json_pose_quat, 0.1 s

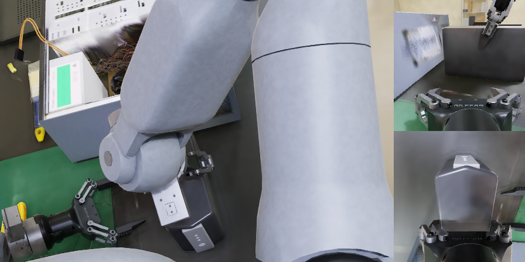R 347 -59 85, 34 3 -94, -8 100 0, 84. L 365 50 13, 27 -91 -31, -96 -28 0, 102. Camera -69 -189 865, 54 9 -84, -17 -96 -21
{"right": {"position": [0.347, -0.059, 0.085], "rotation": [0.174, -0.039, 0.984, 0.008], "gripper": 0.084}, "left": {"position": [0.365, 0.050, 0.013], "rotation": [0.354, 0.647, -0.485, 0.471], "gripper": 0.102}}

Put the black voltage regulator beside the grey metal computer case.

{"right": {"position": [0.347, -0.059, 0.089], "rotation": [0.173, -0.038, 0.984, 0.006], "gripper": 0.043}, "left": {"rotation": [0.353, 0.647, -0.484, 0.471]}}
